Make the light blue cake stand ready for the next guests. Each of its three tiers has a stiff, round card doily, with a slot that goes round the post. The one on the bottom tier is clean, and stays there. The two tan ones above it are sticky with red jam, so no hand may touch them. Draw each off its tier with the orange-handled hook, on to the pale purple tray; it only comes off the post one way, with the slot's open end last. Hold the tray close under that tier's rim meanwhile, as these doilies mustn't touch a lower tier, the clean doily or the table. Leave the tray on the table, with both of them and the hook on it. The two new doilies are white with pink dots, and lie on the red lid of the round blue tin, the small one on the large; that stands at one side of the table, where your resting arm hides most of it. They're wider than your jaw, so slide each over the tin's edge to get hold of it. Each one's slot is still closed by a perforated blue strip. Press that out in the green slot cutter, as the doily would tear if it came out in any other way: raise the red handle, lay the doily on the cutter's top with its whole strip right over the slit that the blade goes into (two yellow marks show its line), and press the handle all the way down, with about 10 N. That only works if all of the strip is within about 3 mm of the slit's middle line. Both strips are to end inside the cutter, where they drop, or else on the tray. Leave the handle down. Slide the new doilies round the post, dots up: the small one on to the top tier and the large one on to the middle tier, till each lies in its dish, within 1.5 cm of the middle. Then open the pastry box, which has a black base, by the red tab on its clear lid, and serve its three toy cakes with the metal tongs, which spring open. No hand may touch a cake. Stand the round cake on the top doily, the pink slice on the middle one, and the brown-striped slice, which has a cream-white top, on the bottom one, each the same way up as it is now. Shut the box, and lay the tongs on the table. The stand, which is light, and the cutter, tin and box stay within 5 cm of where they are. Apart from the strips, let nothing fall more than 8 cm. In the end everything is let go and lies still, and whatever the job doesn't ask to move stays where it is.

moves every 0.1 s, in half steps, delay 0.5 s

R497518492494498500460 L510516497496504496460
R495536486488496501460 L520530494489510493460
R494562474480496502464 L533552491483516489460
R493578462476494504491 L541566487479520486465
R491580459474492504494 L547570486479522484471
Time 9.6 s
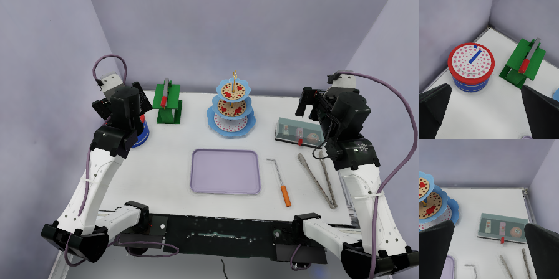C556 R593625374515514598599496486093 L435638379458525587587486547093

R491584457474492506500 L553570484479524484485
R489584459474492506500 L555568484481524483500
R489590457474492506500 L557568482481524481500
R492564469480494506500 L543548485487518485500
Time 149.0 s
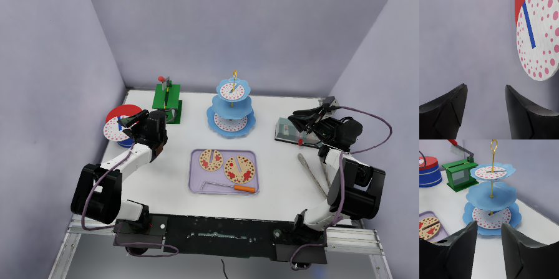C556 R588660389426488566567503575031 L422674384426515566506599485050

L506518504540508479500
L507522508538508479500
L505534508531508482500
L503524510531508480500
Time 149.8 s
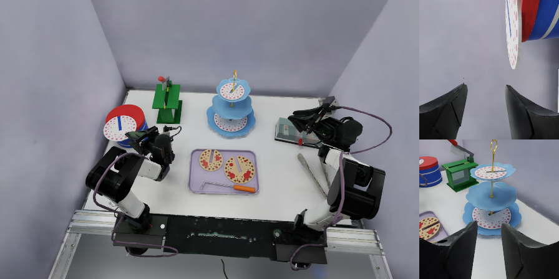C556 R588660389426488566567503575031 L425689379426505567494599486050

L497488518531508480500
L494488521531508480500
L494486523531508482500
L496488524529508482500
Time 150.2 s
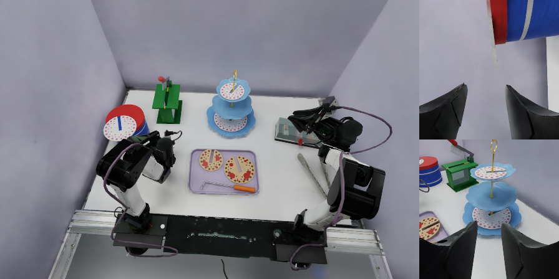C556 R588660389426488566567503575031 L425694379426506567494599484050

L498488526529508482500
L500480526531508482500
L504476526531508482500
L508474523531508482500
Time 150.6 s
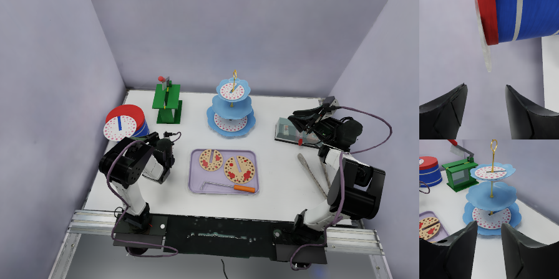C556 R588660389426488566567503575031 L423697380425507566494598483050

L510472523533508483500
L510470523533508483500
L510470523533508483500
L508468521531508484500
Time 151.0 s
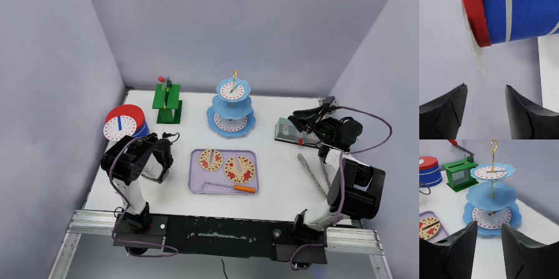C556 R588660389426488566567503575031 L421699380425509566495598481050

L507470515527506486500
L503476510521504490500
L502478504515500493500
L500484502512500497500
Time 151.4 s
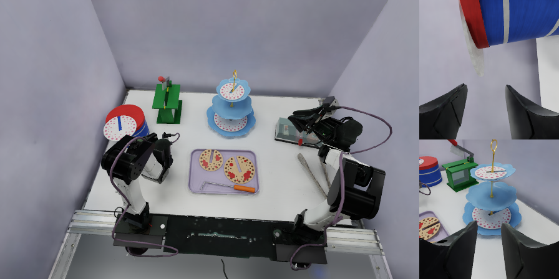C556 R588660389426488566567503575031 L421700381426509567496598482050

L500490500
L500496498
hold
L498506496492500503500
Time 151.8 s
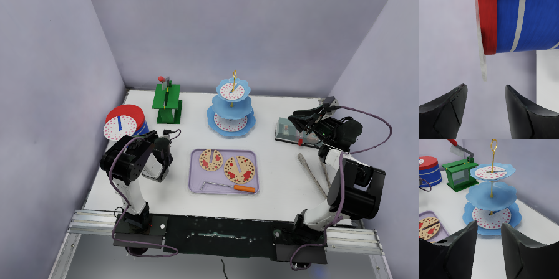C556 R588660389426488566567503575031 L422698383428507569501600491050

L498506496492500503500
L500506496492500503500
L500506498494500502500
L500506498494500502500
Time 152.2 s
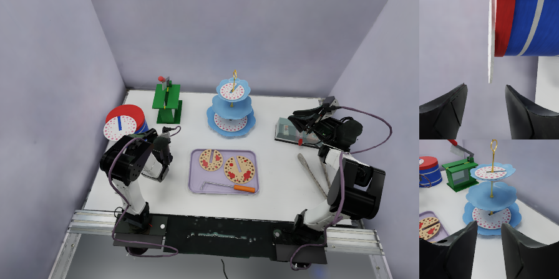C556 R588660389426488566567503575031 L423695383429504570503600498050

L500506498
L500504498
hold
hold
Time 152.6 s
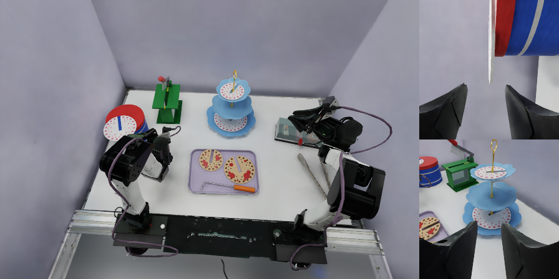C556 R588660389426488566567503575031 L422695383429504570503600497050

hold
hold
L495500508500502500492
L489500519500504500492
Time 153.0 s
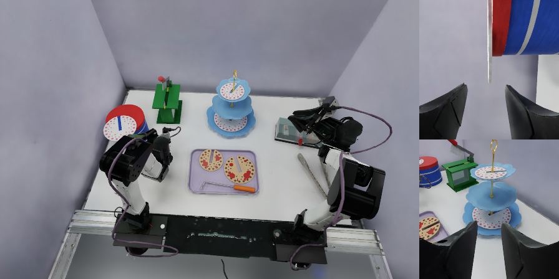C556 R588660389426488566567503575031 L422696383428505570502600495050

L489500519500504500494
L488500523
L490500525502502500500
L490500525
L490500527
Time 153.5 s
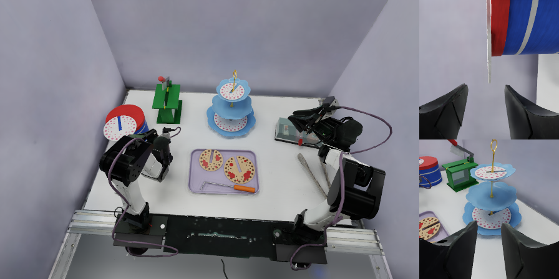C556 R588660389426488566567503575031 L422696383429505570502600494046

L490500525
L490500527504500500500
L492500525
L498500522
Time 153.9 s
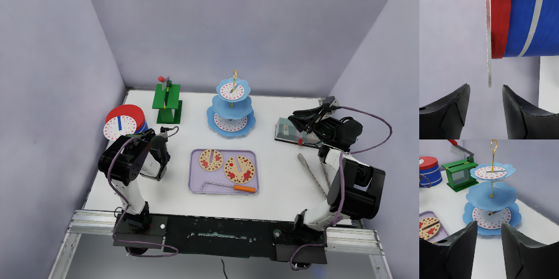C556 R588660389426488566567503575031 L419696385428506570502600493043

L499498516
L501496514506502498500
L501496514506502498500
L501496512506502498500
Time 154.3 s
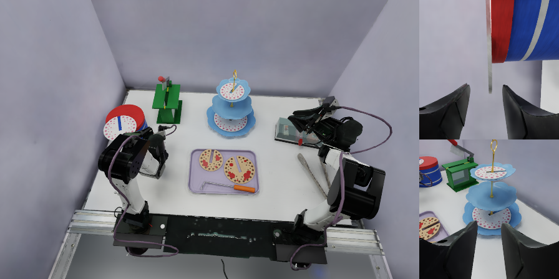C556 R588660389426488566567503575031 L417696387428506569501600493043

L501496512506502498500
L501498510
L503500508
L502500504
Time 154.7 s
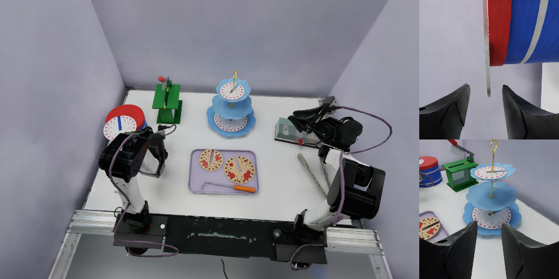C556 R588660389426488566567503575031 L417696387428506569501600492043

hold
hold
hold
L500500500502500500463
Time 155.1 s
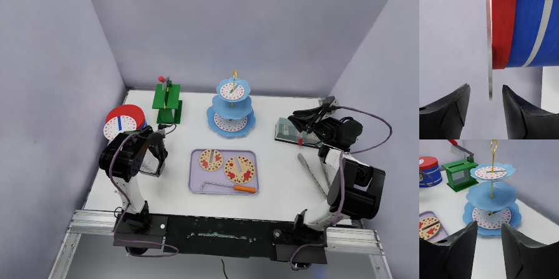C556 R588660389426488566567503575031 L417696388428506569501600493043

L500500500500500500463
L500500500500500500476
hold
hold
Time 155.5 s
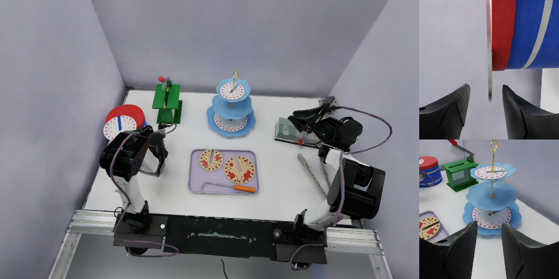C556 R588660389426488566567503575031 L417696389428505570502600494043

hold
hold
hold
hold
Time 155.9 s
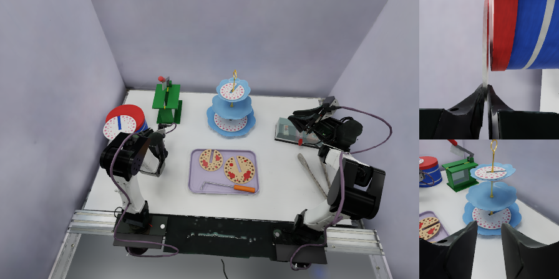C556 R588660389426488566567503575031 L417696389428505570502600495004

hold
L500480500
L500460500
L512450505
L523446510498502500500
L548468522498508502500
L569488531496512502500
L560498523496510502500
L560502525496510504500
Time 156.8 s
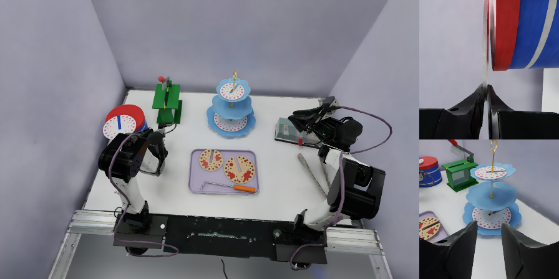C556 R588660389426488566567503575031 L417692389428505570502600495004

L560506527496510504500
L552506522496508504500
L562502527498512504500
L566498529498512506500
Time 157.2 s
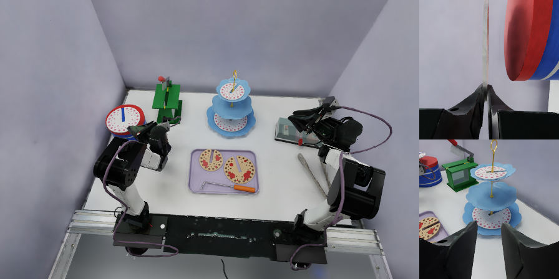C556 R588660389426488566567503575031 L426687395434503575503600498004

L556498526498510506500
L564500529498510506500
L564500529500512504500
L556500526500510504500
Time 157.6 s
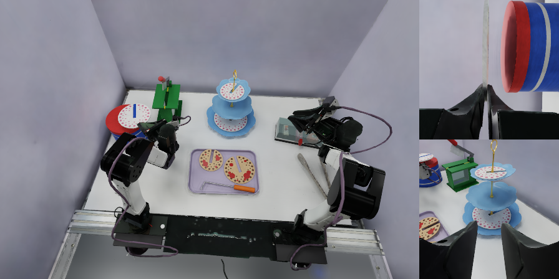C556 R588660389426488566567503575031 L434688399439503579502600497004

L562502527500512504500
L567504531500514504500
L556502526500510504500
L557504532500510504500
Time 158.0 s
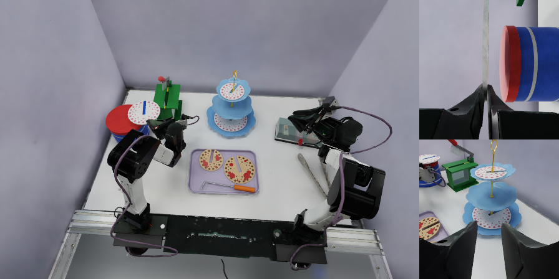C556 R588660389426488566567503575031 L442688404444503583501600497004

L551506536500510504500
L540510547500508504500
L532516552498508504500
L520518553498506504500
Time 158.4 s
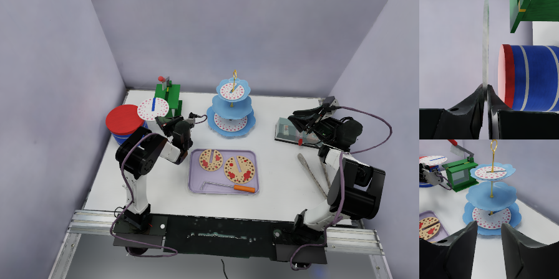C556 R588660389426488566567503575031 L451689408449502586500600498004

L512516551
L507512538
L500514530
L500516526496500504500
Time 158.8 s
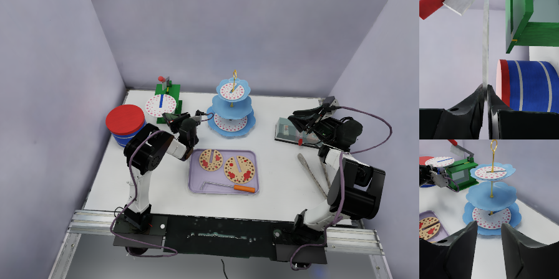C556 R588660389426488566567503575031 L459691416452501588500600499004

L502516520
L499518518496500506500
L497520512496500506500
L495516512
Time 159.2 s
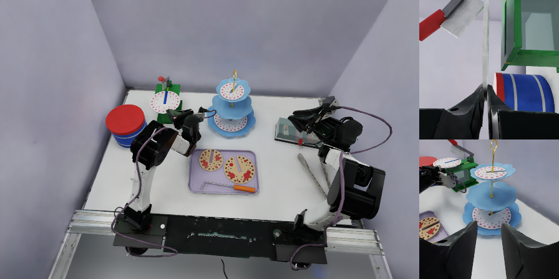C556 R588660389426488566567503575031 L461692422454500589501600500004

L495516512
L495510512
L497508512
L499504510
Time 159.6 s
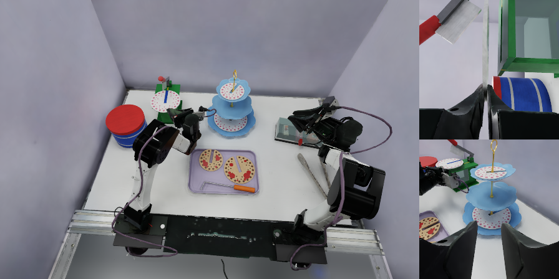C556 R588660389426488566567503575031 L461694424453501589501600500004

L498500506
L498496504
L498496504
L498496502
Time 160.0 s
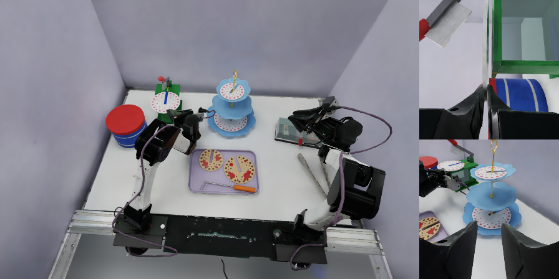C556 R588660389426488566567503575031 L460697426453502588499600498004

L498496502
hold
hold
hold
hold
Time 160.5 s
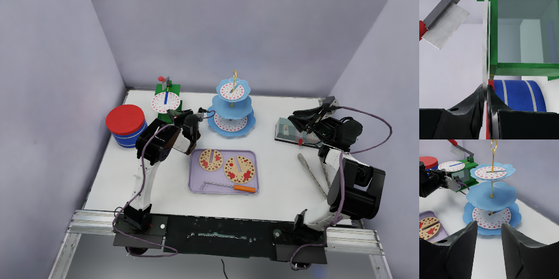C556 R588660389426488566567503575031 L460698427454501589499600498004

hold
L500500500500500500540
L500502500498500500540
L500502500498500500532
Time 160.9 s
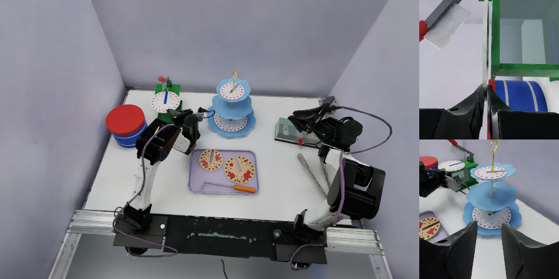C556 R588660389426488566567503575031 L460698427453500589499600499004

L500502500498500500505
hold
hold
hold
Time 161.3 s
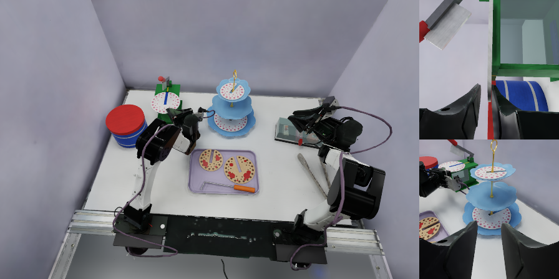C556 R588660389426488566567503575031 L460697427454500589498600499028

hold
hold
hold
hold
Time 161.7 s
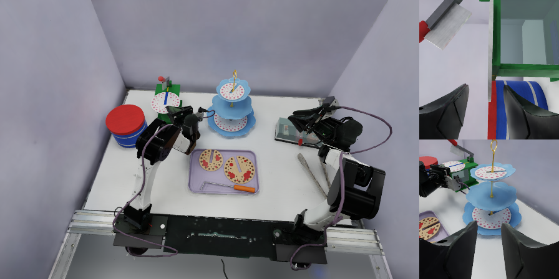C556 R588660389426488566567503575031 L460697427454500589498600499046

hold
L505502486502498498500
L510506469502496496500
L522514452494502498500
L529524438486506501500
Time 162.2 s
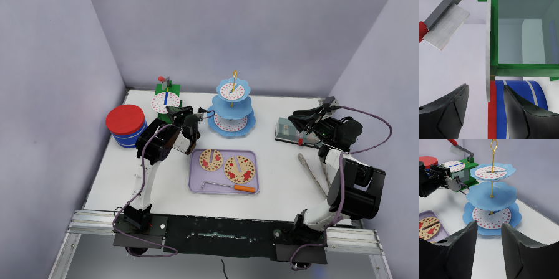C556 R588660389426488566567503575031 L460698427454501589498600498046

L532504443474518502500
L527472462468524502500
L506426496468524498500
L497406518468526496500
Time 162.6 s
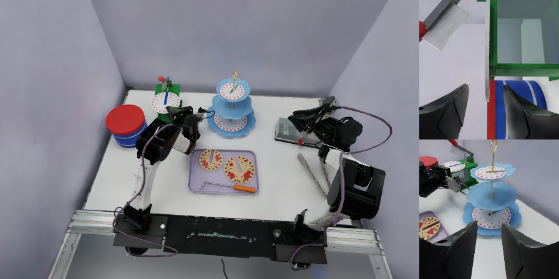C556 R588660389426488566567503575031 L460699426453502588499600497046

L487406533464526499500
L481406544464526499500
L485406541464526499500
L489408537464528497500
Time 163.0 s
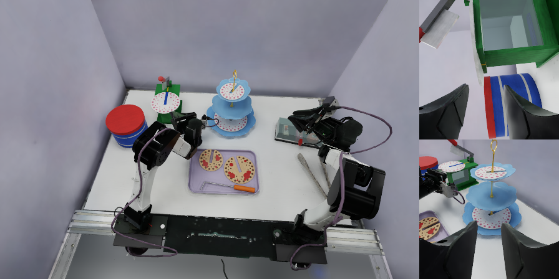C556 R588660389426488566567503575031 L465698420461511591496599486046

L491408533464528497500
L490408529464528497500
L488402529468526496500
L490400531470526496500
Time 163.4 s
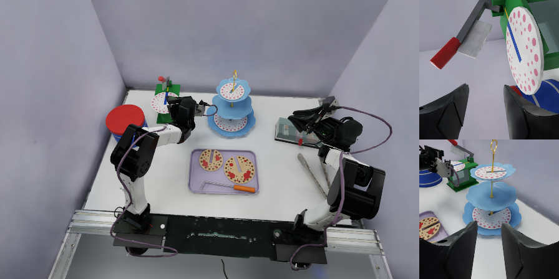C556 R588660389426488566567503575031 L462679427471522593498597476046

L495432544474526496500
L503478558474528498500
L506540556472524502500
L510568547474520504500
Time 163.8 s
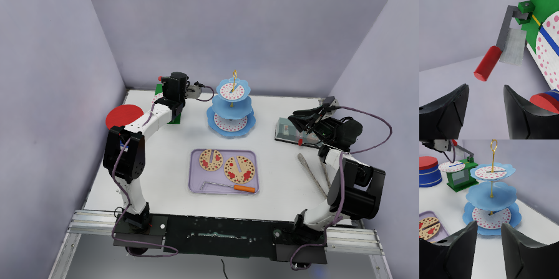C556 R588660389426488566567503575031 L458657436484535592499594465046

L511564535480514506500
L510540527490512503500
L508516525496508502500
L504506520500506502500
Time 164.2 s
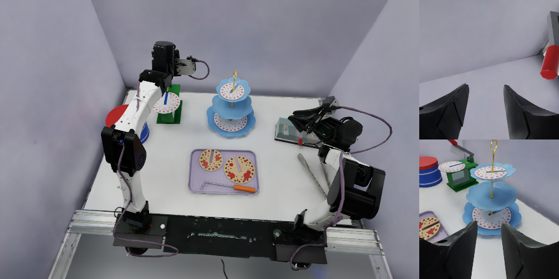C556 R588660389426488566567503575031 L456640444493537593502593463046

L502506520500506504500
L502514520498506504500
L500516522498504504500
L500516522
